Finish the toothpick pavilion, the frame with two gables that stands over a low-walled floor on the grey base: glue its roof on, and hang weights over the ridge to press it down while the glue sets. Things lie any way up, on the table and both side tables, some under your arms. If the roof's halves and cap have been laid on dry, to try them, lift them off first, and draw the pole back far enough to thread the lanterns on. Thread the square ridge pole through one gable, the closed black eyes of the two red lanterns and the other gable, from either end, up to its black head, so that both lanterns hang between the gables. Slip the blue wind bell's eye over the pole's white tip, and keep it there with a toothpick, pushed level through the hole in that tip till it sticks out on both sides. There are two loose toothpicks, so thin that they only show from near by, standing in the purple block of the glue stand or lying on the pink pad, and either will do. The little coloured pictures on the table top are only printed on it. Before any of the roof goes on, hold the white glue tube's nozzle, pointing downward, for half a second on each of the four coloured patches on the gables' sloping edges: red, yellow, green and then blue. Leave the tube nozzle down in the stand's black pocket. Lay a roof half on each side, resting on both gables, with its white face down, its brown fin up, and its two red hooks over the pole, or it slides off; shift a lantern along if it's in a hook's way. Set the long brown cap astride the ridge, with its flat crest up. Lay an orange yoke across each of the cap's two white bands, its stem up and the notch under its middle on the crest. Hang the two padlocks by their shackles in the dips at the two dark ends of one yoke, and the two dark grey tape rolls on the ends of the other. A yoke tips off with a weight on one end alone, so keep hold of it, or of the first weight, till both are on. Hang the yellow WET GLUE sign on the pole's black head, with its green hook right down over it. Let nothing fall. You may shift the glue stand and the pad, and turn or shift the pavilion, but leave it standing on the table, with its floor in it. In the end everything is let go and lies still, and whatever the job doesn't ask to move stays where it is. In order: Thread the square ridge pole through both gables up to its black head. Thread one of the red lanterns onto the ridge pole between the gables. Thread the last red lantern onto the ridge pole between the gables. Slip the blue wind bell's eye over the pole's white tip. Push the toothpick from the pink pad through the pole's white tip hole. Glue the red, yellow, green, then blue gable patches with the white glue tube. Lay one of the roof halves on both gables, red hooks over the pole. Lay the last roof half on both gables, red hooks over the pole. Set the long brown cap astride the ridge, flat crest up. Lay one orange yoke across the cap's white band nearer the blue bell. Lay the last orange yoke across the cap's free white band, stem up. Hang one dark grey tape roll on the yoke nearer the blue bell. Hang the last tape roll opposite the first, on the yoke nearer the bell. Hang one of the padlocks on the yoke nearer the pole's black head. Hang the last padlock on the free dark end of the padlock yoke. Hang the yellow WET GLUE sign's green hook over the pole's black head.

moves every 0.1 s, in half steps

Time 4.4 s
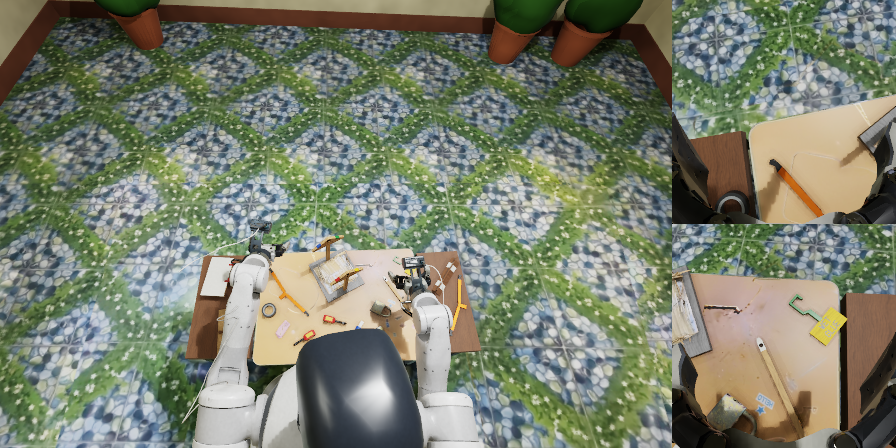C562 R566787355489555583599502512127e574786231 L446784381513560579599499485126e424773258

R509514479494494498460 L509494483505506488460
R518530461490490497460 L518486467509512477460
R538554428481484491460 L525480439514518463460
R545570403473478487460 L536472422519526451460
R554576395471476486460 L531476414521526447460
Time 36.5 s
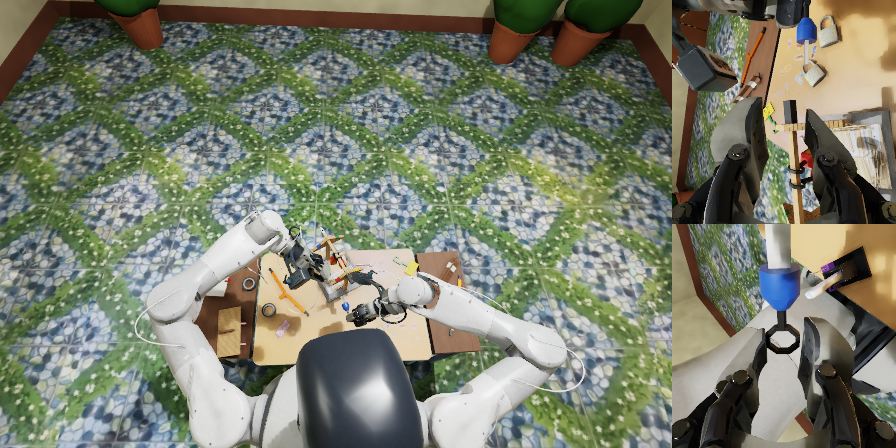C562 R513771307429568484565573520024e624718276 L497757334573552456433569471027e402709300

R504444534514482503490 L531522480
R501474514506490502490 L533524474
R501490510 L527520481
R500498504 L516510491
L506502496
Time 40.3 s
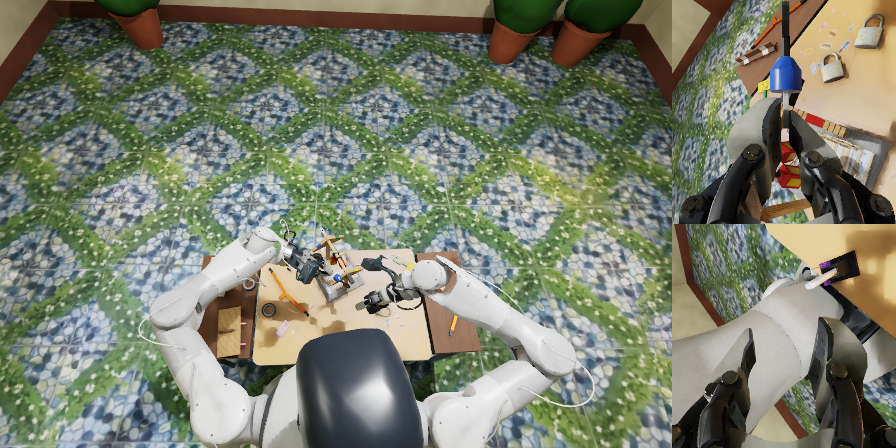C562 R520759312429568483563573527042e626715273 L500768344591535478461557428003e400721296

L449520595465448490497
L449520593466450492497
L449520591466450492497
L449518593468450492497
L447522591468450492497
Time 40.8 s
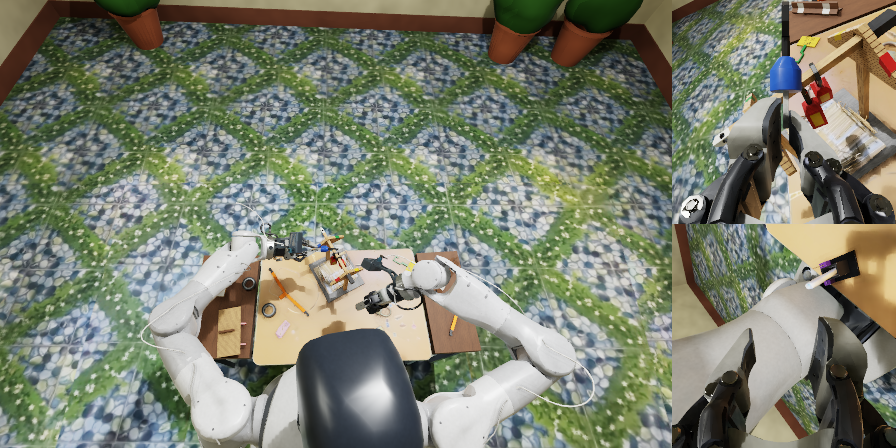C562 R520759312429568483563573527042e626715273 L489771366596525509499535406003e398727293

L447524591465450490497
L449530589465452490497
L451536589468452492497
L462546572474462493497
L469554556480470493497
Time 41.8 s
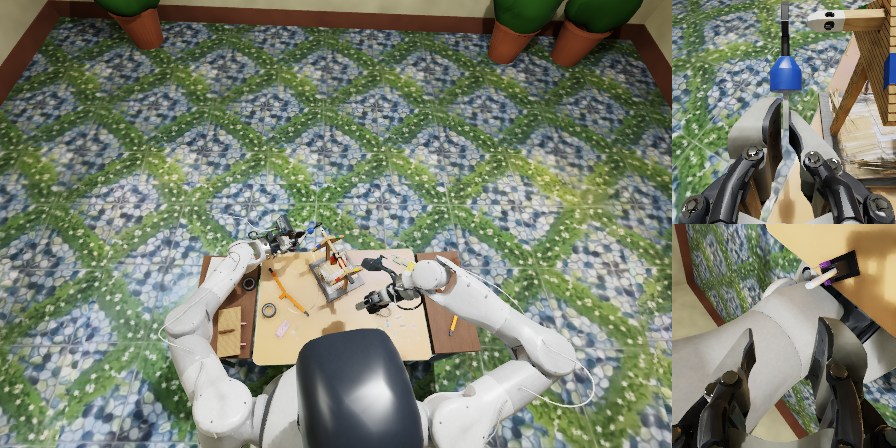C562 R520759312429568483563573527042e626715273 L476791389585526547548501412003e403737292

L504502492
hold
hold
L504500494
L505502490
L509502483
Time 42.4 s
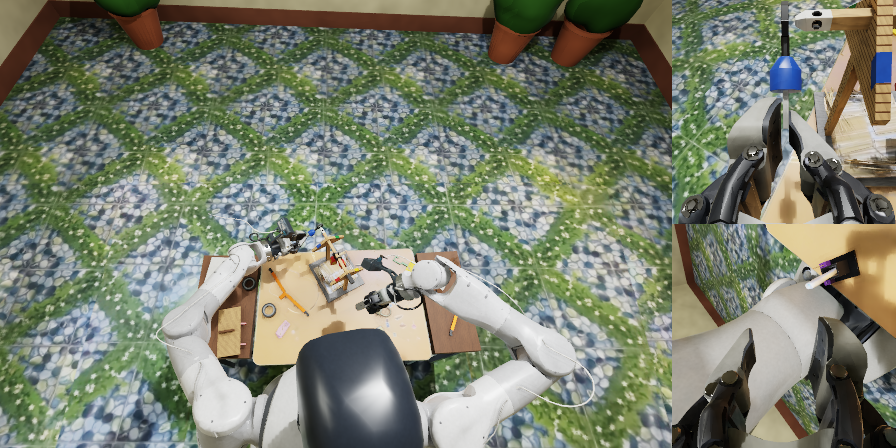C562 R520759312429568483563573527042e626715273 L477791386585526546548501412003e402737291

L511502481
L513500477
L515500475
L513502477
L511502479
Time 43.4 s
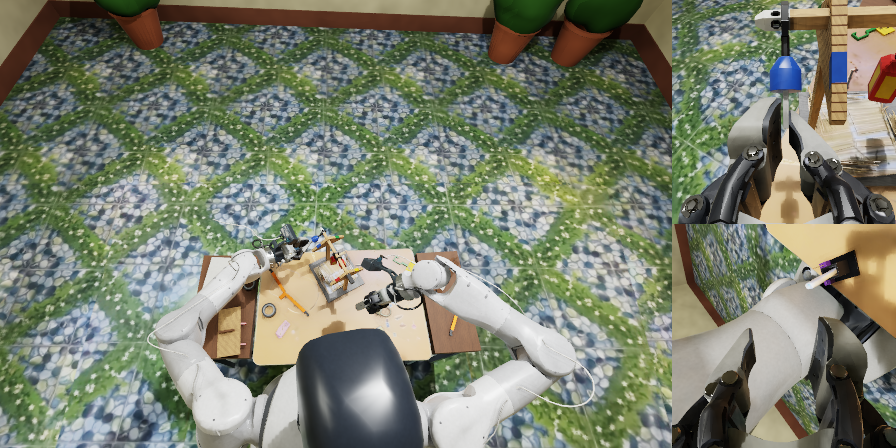C562 R520759312429568483563573527042e626715273 L481791380585526546548501412006e398737287

L502500500500500500533
L500502500500500500525
L500502500500500500508
hold
hold
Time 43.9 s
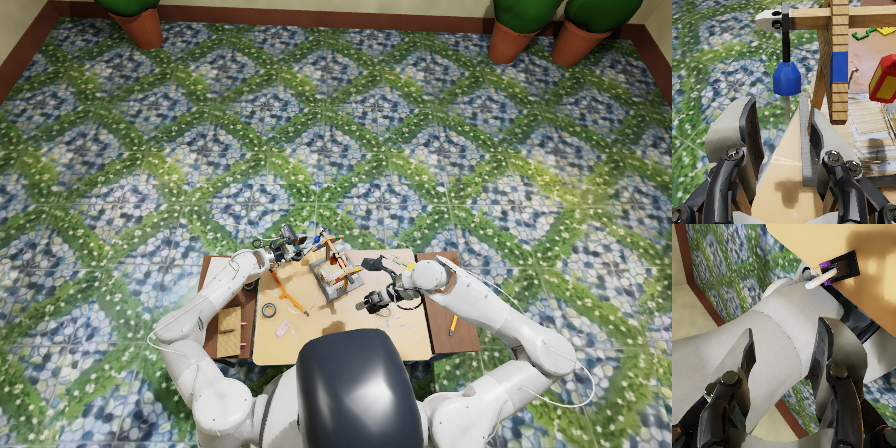C562 R520759312429568483563573527042e626715273 L481791381585526546548501412035e398737287

hold
hold
L483494489
L465488480
L448492465496498502478
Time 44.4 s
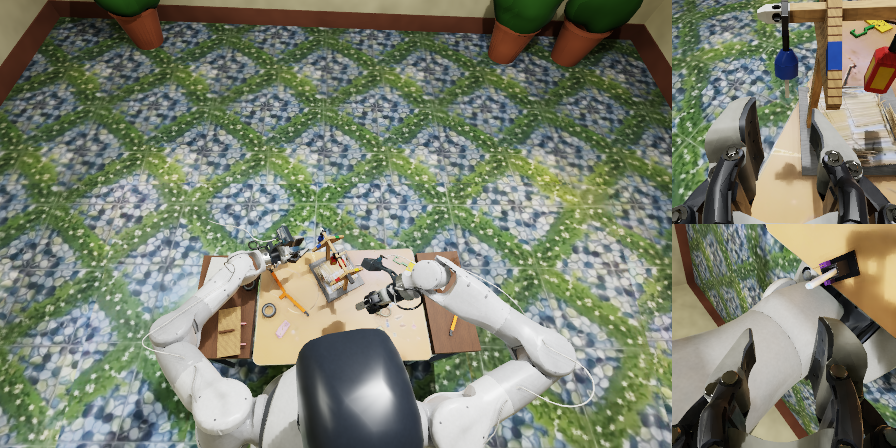C562 R520759312429568483563573527042e626715273 L477790379585526546548501412035e395736286

L445496453492496506478
L454520420483490519486
L464540396473484527500
L475550375468484530500
L475550373466482532500
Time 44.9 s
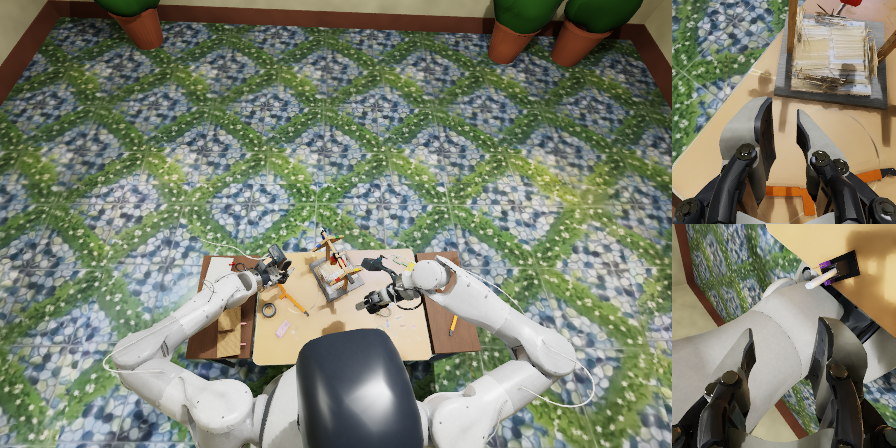C562 R520759312429568483563573527042e626715273 L464799357569553550561495421014e381726270

L475550373466482532500e467472442
L477550373468482532500e475482449
L475548377468482530500
L475546377468482530500
L473550377468480532500
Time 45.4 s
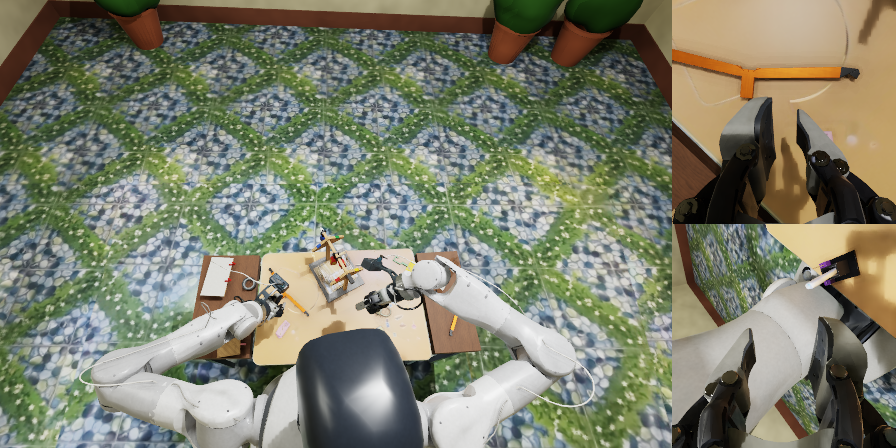C562 R520759312429568483563573527042e626715273 L455812327539583540576495436014e376721261

L475550375466482532500
L478544387469484528500
L483540401473486525500
L490528428481490517500
L498518454488496509500
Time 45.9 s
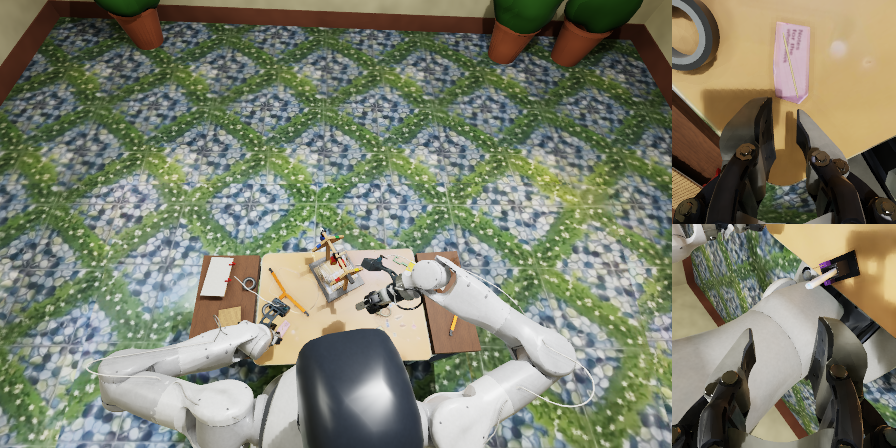C562 R520759312429568483563573527042e626715273 L449822303515596523585500447014e376724261

L497508480496498504500
L500502492
hold
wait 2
L504502500500498500495
L504506502500494500495
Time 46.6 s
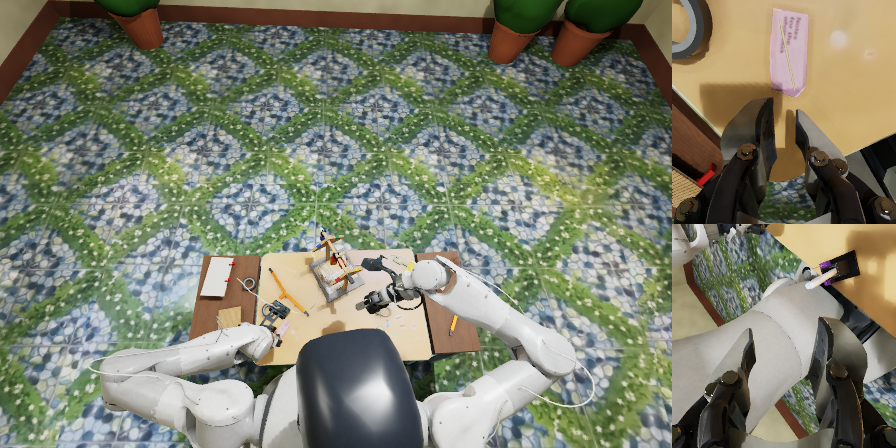C562 R520759312429568483563573527042e626715273 L450823302513596523586500449011e377725261

L506510502498492500500
L504510502498490500500
L504510504500490500500
L504510504500490500500
L504510504500490500500
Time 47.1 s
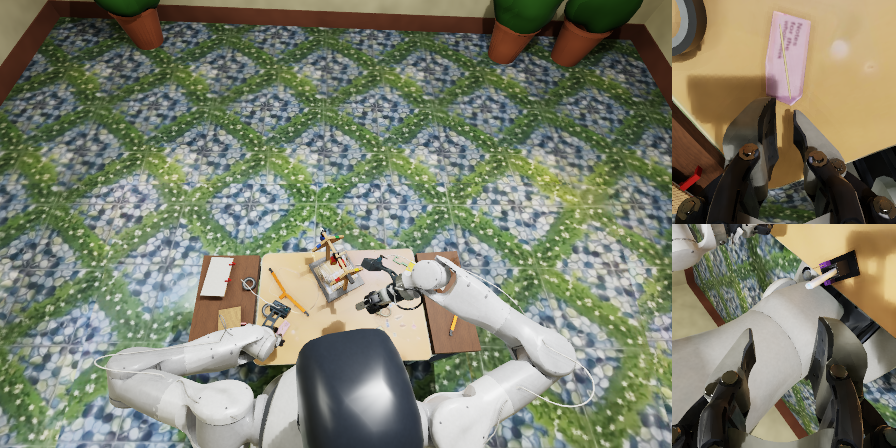C562 R520759312429568483563573527042e626715273 L451826302511597523590500456010e378728263

L504510506500490500500
L504510504500492500500
L506510504500492500500
L506510504500490500500
L504510506500490498500
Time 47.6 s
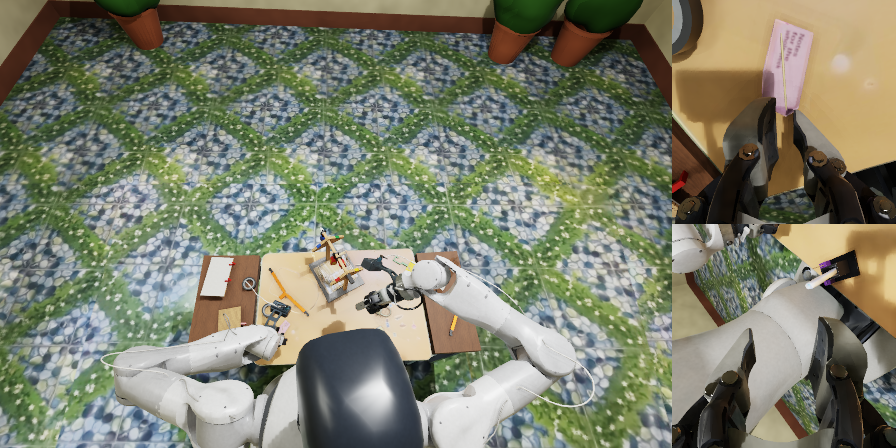C562 R520759312429568483563573527042e626715273 L452828303509597524593500463010e380731264

L502508504500494500500
L500508504500496500500
L502508502e504514492
L498508500e501514490
L500508500
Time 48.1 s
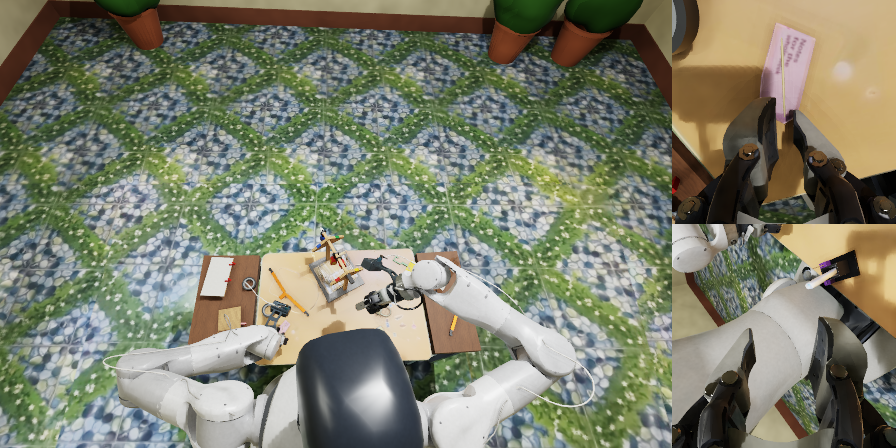C562 R520759312429568483563573527042e626715273 L452830303509597524594499466010e381734263

L500508502
L500506502
L500500500
hold
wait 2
L500500500500500500490
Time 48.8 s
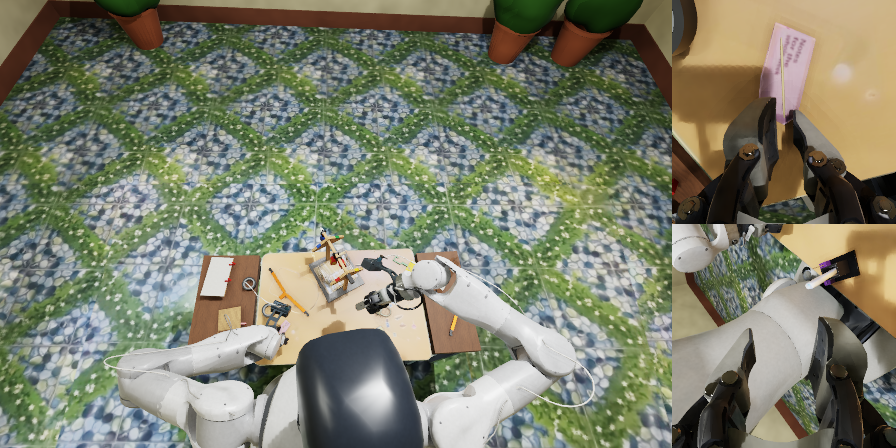C562 R520759312429568483563573527042e626715273 L453830303509597524594499466006e381734263

L500500500500500500490
hold
hold
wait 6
L500476500
L500452502
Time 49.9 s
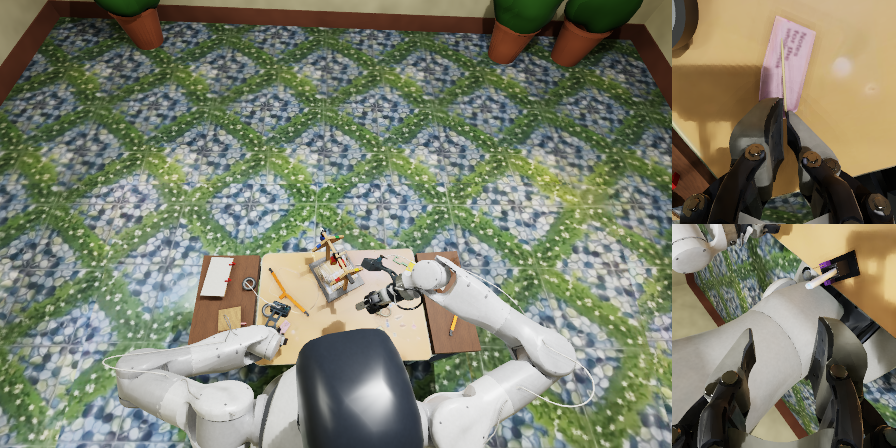C562 R520759312429568483563573527042e626715273 L452829303509597523594500466000e380734263

L510432536502508498500
L517426563504516498500
L523418599508522500500
L528416613508524500500
L531416625510526497500e523498549
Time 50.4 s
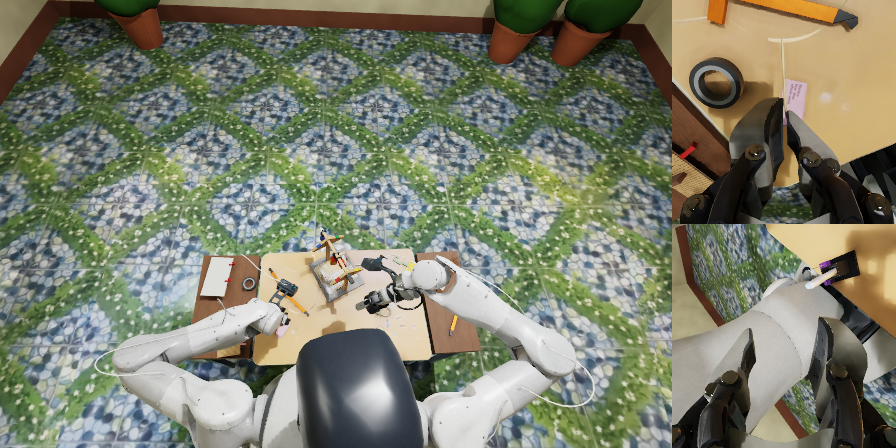C562 R520759312429568483563573527042e626715273 L457812317513597522588499452000e381729270

L529416625510526497500e527500551
L529418625508526500500
L529418625506526500500
L531420625506528500500
L531422627506528500500
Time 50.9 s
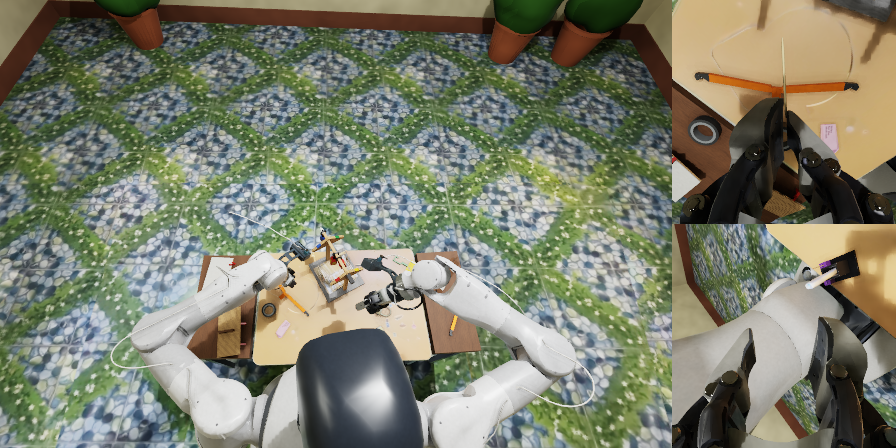C562 R520759312429568483563573527042e626715273 L465792349520596521570501429000e392727287

L533432626502530500500
L533442628500534500500
L535462620498534502500
L538478610494532504500e610458576
L534490572496518502500e585462551
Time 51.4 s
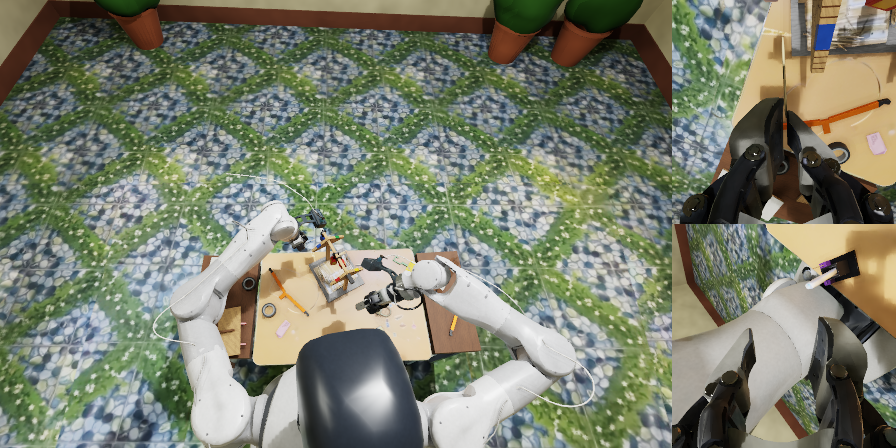C562 R520759312429568483563573527042e626715273 L475782376524596511545499411000e413721304

L524492545
L513498515
L506500504
hold
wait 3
L502496506
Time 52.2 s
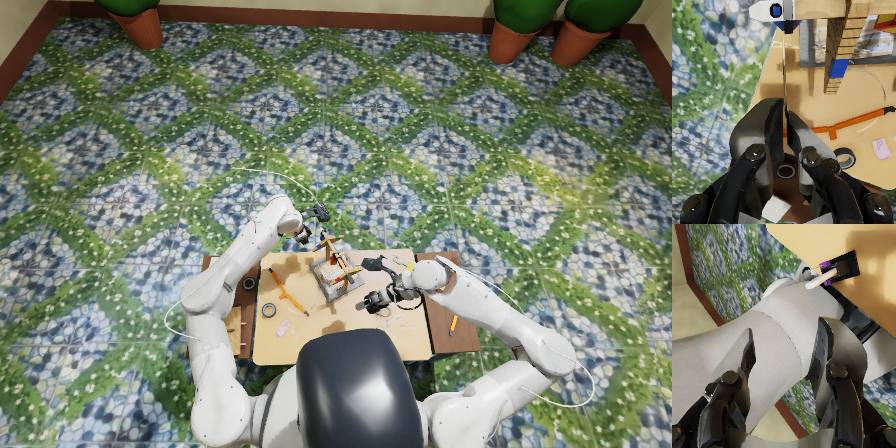C562 R520759312429568483563573527042e626715273 L477782380524596512545500410000e419719307

L506496508500498502500
L510496505
L510498503
L508500504e508478506
L508500504e508474506
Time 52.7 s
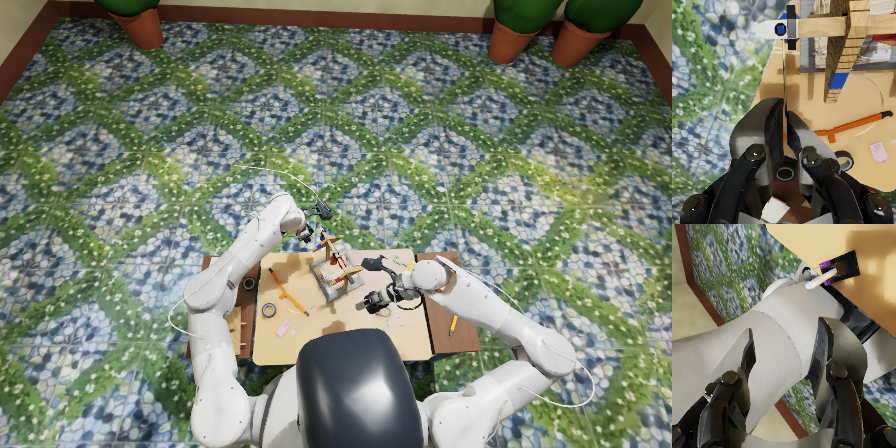C562 R520759312429568483563573527042e626715273 L479781381523597512545500411000e421717308

L504500506
L508500506
L512500503
L514500505
L514500505
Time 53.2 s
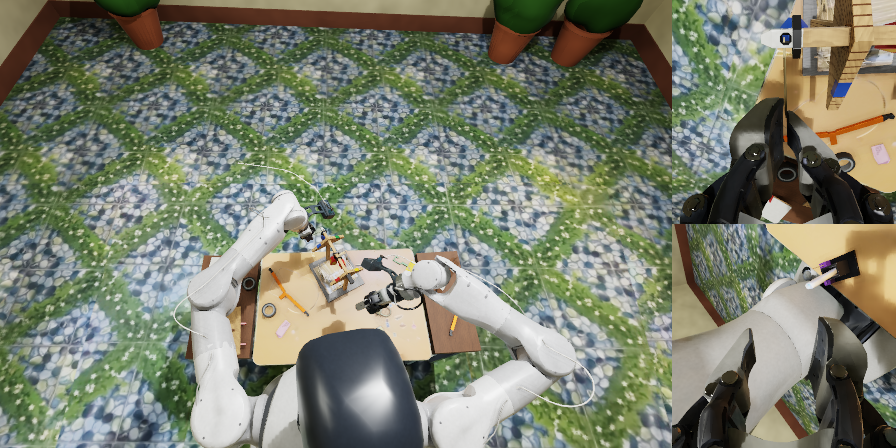C562 R520759312429568483563573527042e626715273 L481781383522597512546500411000e424715310

L516500507e518484507
L514500505e516482507
L508500508
L512502507
L512500505
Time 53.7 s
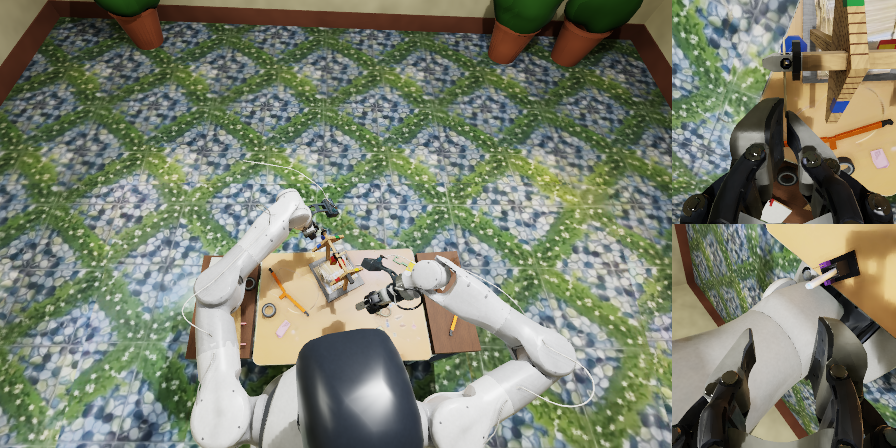C562 R520759312429568483563573527042e626715273 L483782384522597512545500411000e427713311

L512500505
L514500507
L512500505
L506500502
Le502490502
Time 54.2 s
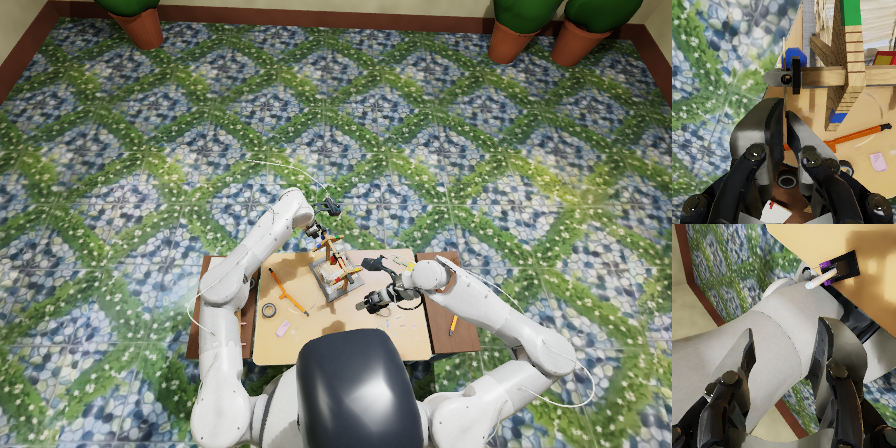C562 R520759312429568483563573527042e626715273 L486782385523597512545500411000e430713311

Le502490502
hold
hold
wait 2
L504498502
L506500504
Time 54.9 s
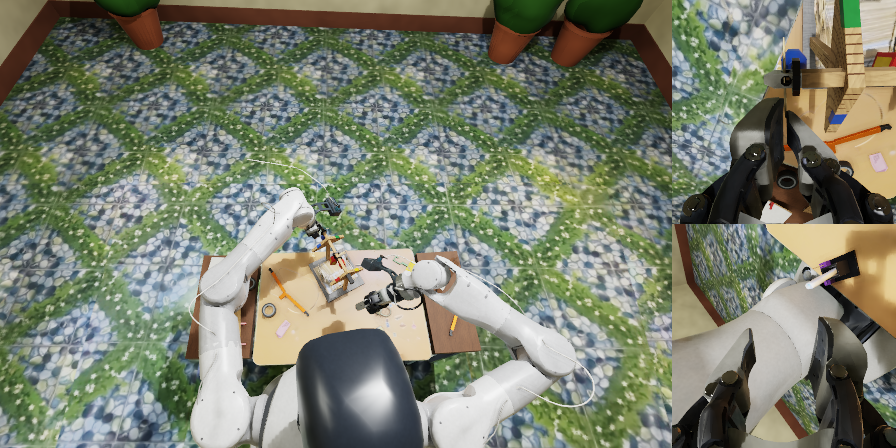C562 R520759312429568483563573527042e626715273 L486782385523597512545500411000e431712312

L504500502
hold
hold
hold
R523514511508504494500 L500500500500500500514
R545528522517508487500 L500500500500500500512
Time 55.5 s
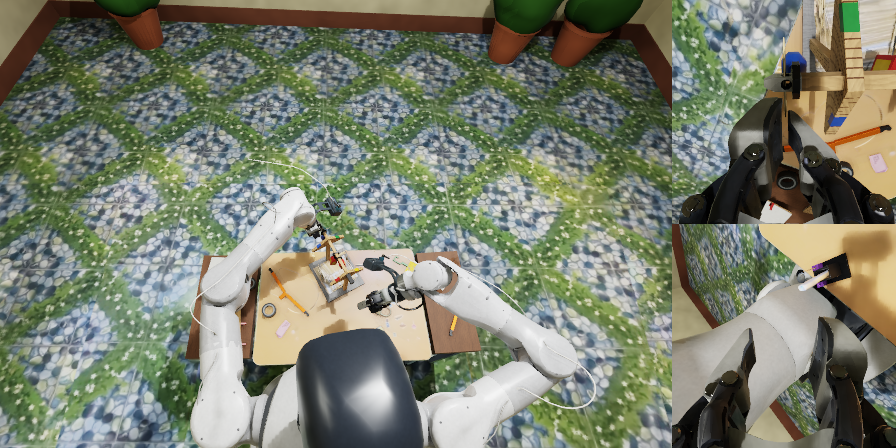C562 R523761314431571487566569529042e627715271 L486782386523597512545500411006e430712311

R568542528525514481500 L494478498500500500509
R578548532529516478500 L490454495
R559536523521512483500 L493450476504508492540
R537522512513508489500 L502458456505516486540
R514510505506502496500 L513488411511530475528
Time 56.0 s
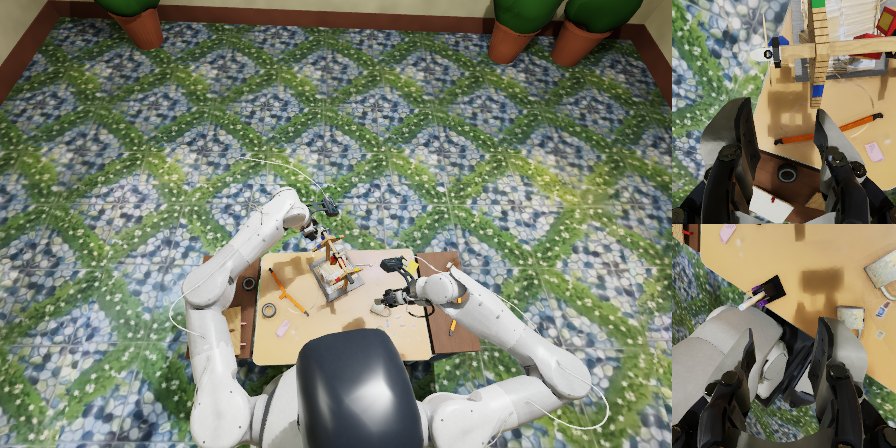C562 R538769320441581507578553533042e631716261 L485773379530594513539501408045e419710308

R504504500 L527510378516542465510
L526526354514548461500
L528526352514550461500
L526526354514550461500
L524528352512550461500
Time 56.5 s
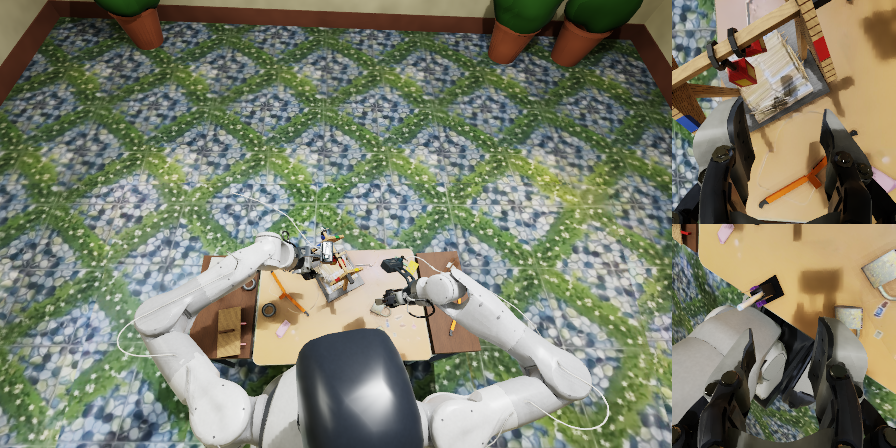C562 R538770320442581507578553533042e631716261 L493778346565576506498510401051e394718292

L518536355510550461500
L514540357510550461500
L507554363506552464500
L501560368502554466500
L488576380498554470500
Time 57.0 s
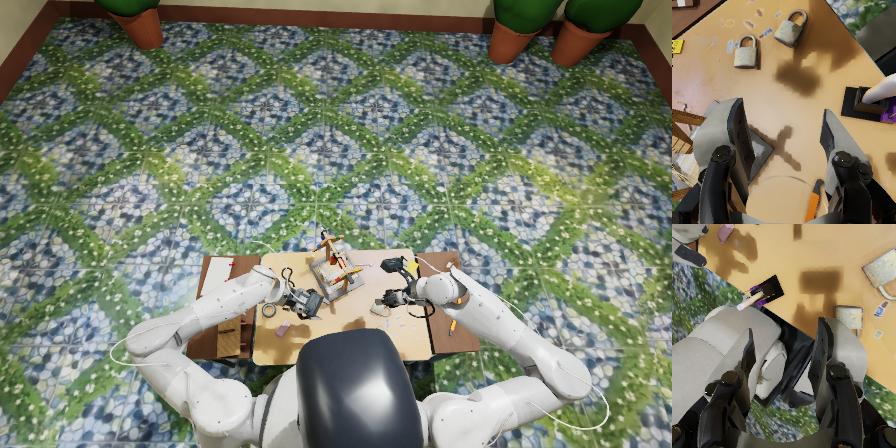C562 R538770320442581507578553533042e631716261 L495789312582551475457527414051e388729280

L480590389496554472500
L477594403497550478500
L475590415497548482500
L481562443497534488500
L486542467498520494500
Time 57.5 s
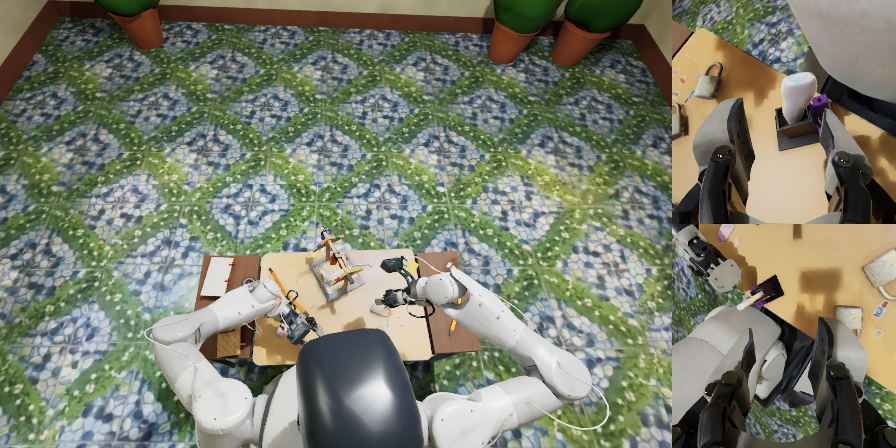C562 R538770320442581507578553533042e631716261 L490807292574536443432537436051e395738284

L495518486500508498500
L500508496
hold
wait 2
L510506491498498500500
L521512483
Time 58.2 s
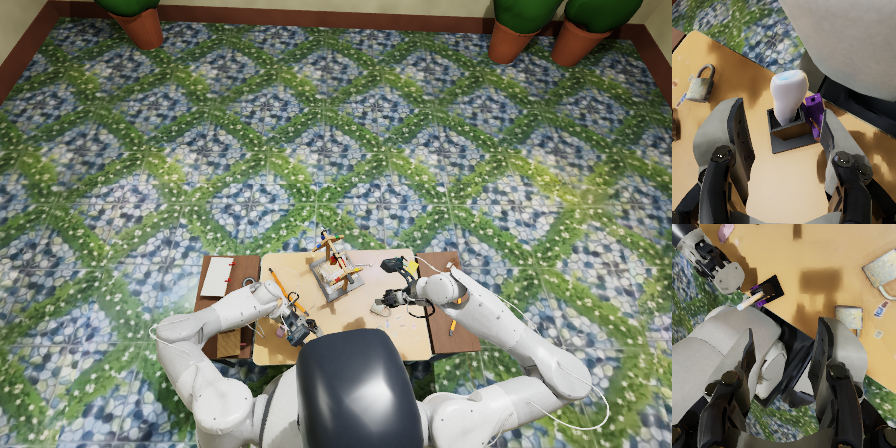C562 R538770320442581507578553533042e631716261 L491810290573536442432537437051e397739285

L529516472498498498500
L532516470498496498500
L527514475
L523508479498498498500
L513504489498498498462
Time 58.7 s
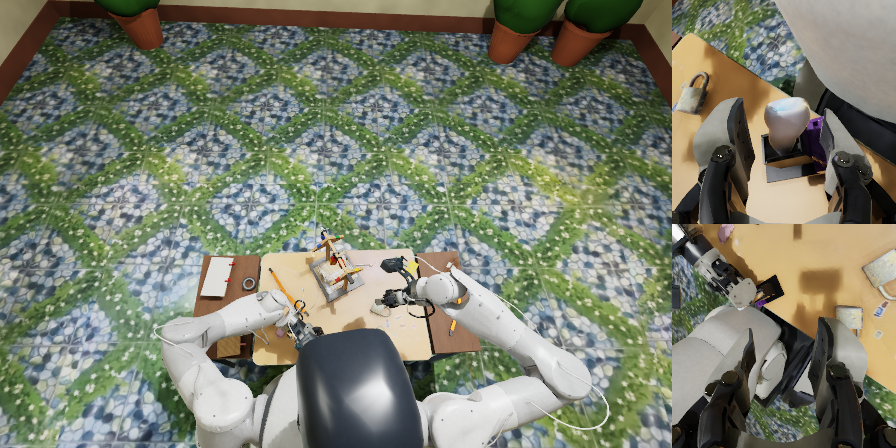C562 R538770320442581507578553533042e631716261 L497813285575535444433536435051e398742284

L506500494498500498462
L502500500500500500474
L500500500500500500480
L500500500500500500480
L500500500500500500480
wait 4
L500482496
L498464492
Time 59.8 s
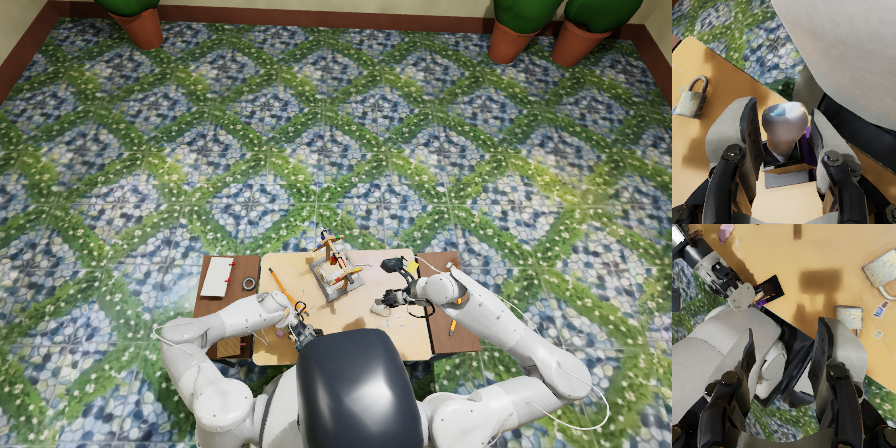C562 R538770320442581507578553533042e631716261 L497811284575535443433536434034e397742283

L497446490
L499440490
L503438510498490496490
L506440532494480494490
L512438567488462495490
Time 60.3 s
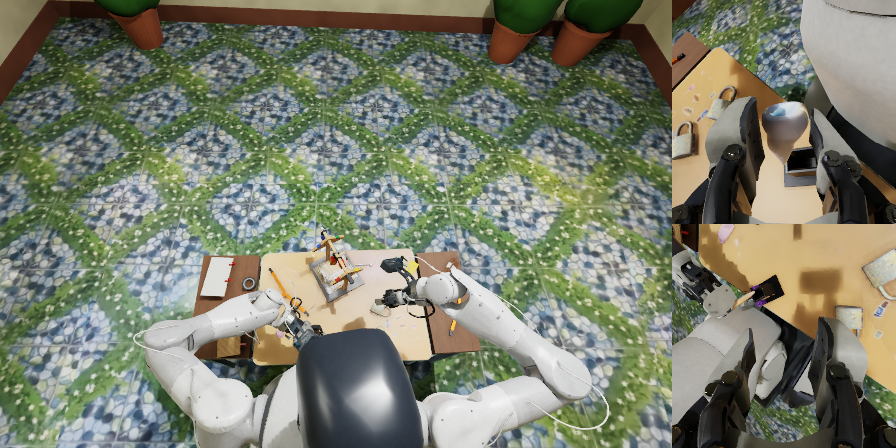C562 R538770320442581507578553533042e631716261 L498797287581531451442534426034e391736280

L517430591483450491490
L515428599483444491490
L515428599481444491490
L517424597481444491490e478498465
L517426597481444491490e484502469
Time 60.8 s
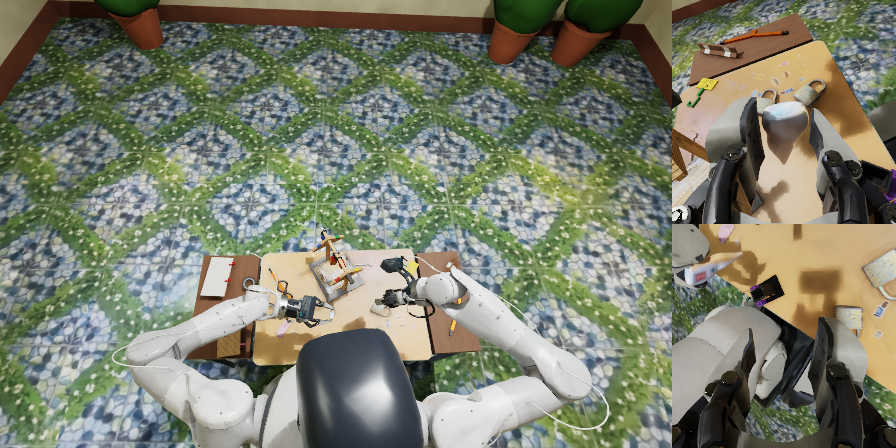C562 R538770320442581507578553533042e631716261 L503779313598519494490521403034e385734273

L517422595483446489490
L515424595483446489490
L517426591483448491490
L517430585483450491490
L516450565488462493490
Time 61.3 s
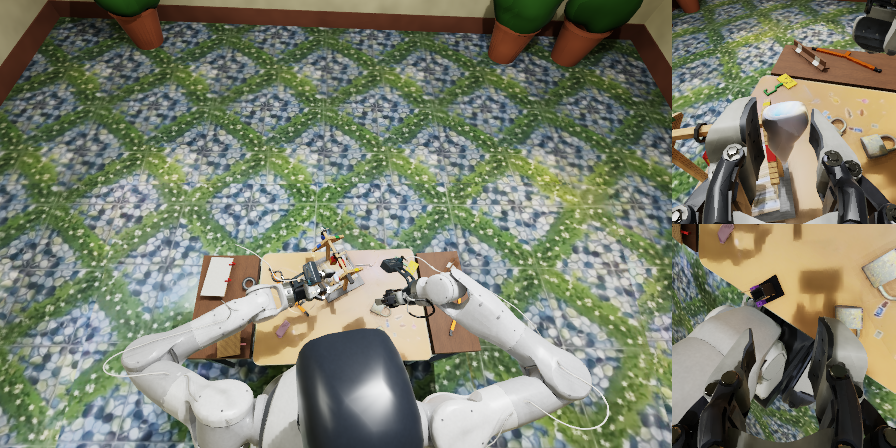C562 R538770320442581507578553533042e631716261 L506763337592514536535505407034e384734271

L512470543492474494490
L507500522496486496490
L504516506
L500520500
L498510502
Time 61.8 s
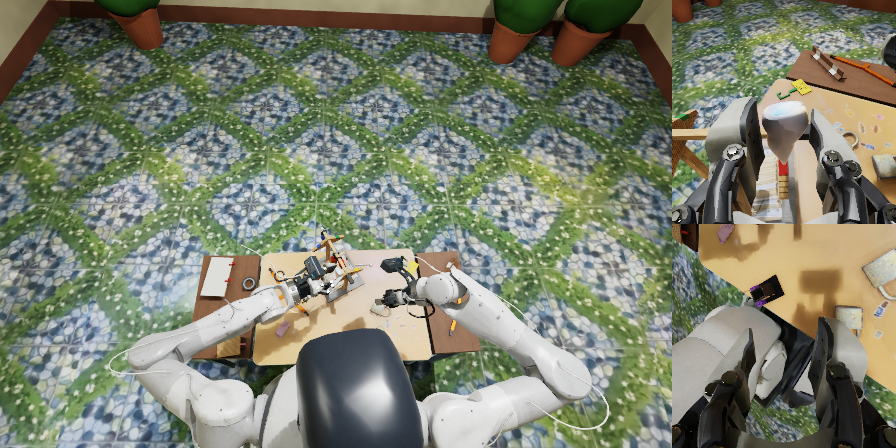C562 R538770320442581507578553533042e631716261 L507762342588513546546501411034e386737272

hold
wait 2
L500506502
L500510504500502498490
L498514502
L498514502
